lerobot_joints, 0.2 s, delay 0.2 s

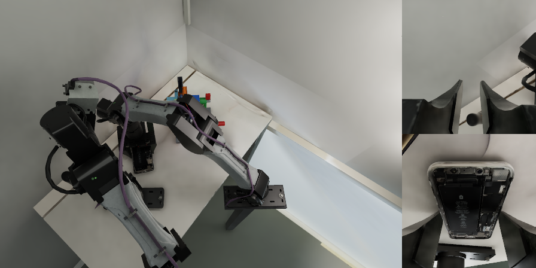R joints 64 136 113 -66 1 52, 170 198 14, 1 0 -100, 20 -98 0, 75. L joints 39 23 57 -51 5 34, 130 317 307, 79 53 -30, 34 -79 -51, 23. Camera -192 -8 837, 47 -2 -88, -2 -100 1
{"right_j1.pos": 63.7, "right_j2.pos": 136.0, "right_j3.pos": 112.6, "right_j4.pos": -66.3, "right_j5.pos": 0.6, "right_j6.pos": 51.8, "right_grip.pos": 87, "left_j1.pos": 38.9, "left_j2.pos": 23.2, "left_j3.pos": 57.0, "left_j4.pos": -51.4, "left_j5.pos": 5.0, "left_j6.pos": 33.6, "left_grip.pos": 27}

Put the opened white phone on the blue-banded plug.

{"right_j1.pos": 63.8, "right_j2.pos": 135.1, "right_j3.pos": 119.1, "right_j4.pos": -73.7, "right_j5.pos": 0.6, "right_j6.pos": 51.9, "right_grip.pos": 71, "left_j1.pos": 38.9, "left_j2.pos": 23.2, "left_j3.pos": 57.0, "left_j4.pos": -51.4, "left_j5.pos": 5.0, "left_j6.pos": 33.6, "left_grip.pos": 27}
